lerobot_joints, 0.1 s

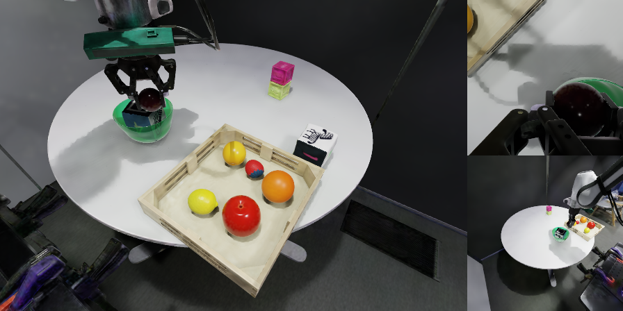R joints -15 16 12 -130 -9 146 -39, 534 -20 145, -1 -3 -100, -71 70 -2, 51. Camera 246 -426 462, 59 37 -72, 55 -83 2
{"j1.pos": -14.5, "j2.pos": 16.0, "j3.pos": 12.5, "j4.pos": -130.2, "j5.pos": -8.7, "j6.pos": 145.8, "j7.pos": -39.2, "grip.pos": 57}

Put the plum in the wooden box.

{"j1.pos": -22.1, "j2.pos": 17.1, "j3.pos": 10.7, "j4.pos": -130.6, "j5.pos": -5.2, "j6.pos": 147.6, "j7.pos": -52.3, "grip.pos": 12}
